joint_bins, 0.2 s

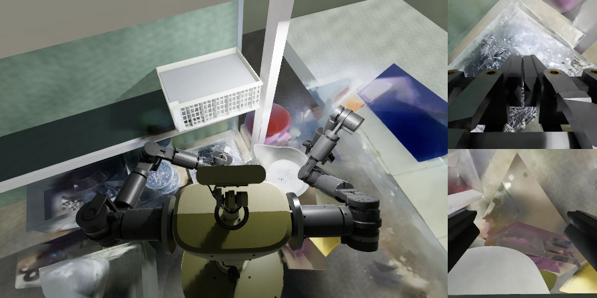R joints -55 95 119 -111 -35 138 -5, 394 -429 280, -6 -2 -100, -69 -73 6, 78. L joints 11 102 27 -81 -46 69 -85, 483 17 173, 54 -7 -84, -40 -90 -19, 2. Camera -185 8 1387, 50 1 -86, -1 -100 -2

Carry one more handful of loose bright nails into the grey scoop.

128 128 128 128 128 128 128 255 110 134 103 134 90 131 160 0
